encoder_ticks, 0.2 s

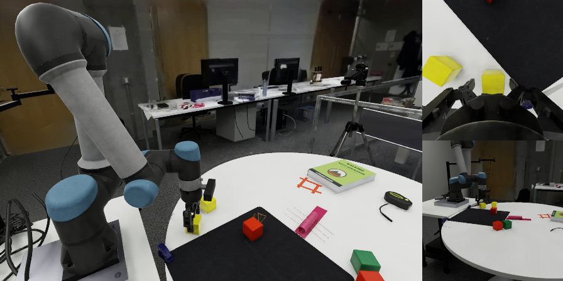R joints -209 -85 151 -157 -90 10, 324 -26 38, 0 -1 -100, -62 -78 0, 85. Camera 117 -572 588, 43 82 -38, 88 -48 -3
-327,1082,3770,264,1021,2161,85

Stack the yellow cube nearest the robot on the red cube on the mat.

-328,1119,3777,224,1022,2162,81
